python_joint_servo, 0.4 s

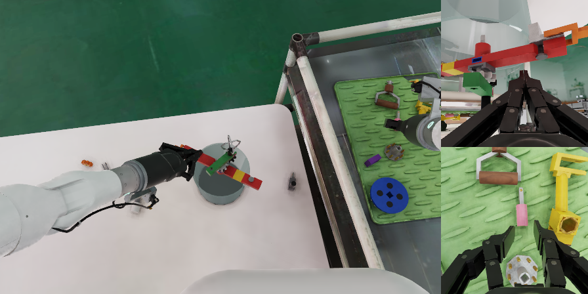R joints 109 -54 -103 43 79 49 -60, 644 -455 239, 49 -21 -85, -26 -96 8, 25. L joints -109 67 149 -66 103 -16 63, 590 60 171, 51 -51 -70, 73 68 4, 0. Camera 235 -3 1037, 40 1 -92, 2 -100 0
right.servo_j([1.909, -0.942, -1.799, 0.759, 1.373, 0.855, -1.040])
right.gripper.move(0.025)
left.servo_j([-1.894, 1.165, 2.597, -1.157, 1.791, -0.274, 1.094])
left.gripper.move(0.000)

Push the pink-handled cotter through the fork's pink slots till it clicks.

right.servo_j([1.905, -0.946, -1.800, 0.755, 1.374, 0.853, -1.043])
